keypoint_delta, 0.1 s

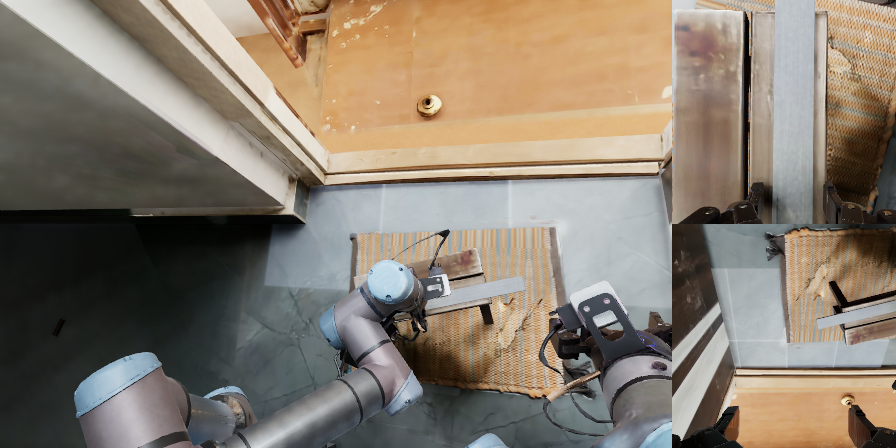R 134 693 65, 5 87 49, -99 -1 11, 88. L -180 1083 145, 0 100 0, 15 0 -99, 51. Camera 1380, -32 90 30, 94 34 0

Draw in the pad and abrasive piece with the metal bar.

L500493502501500494499500502
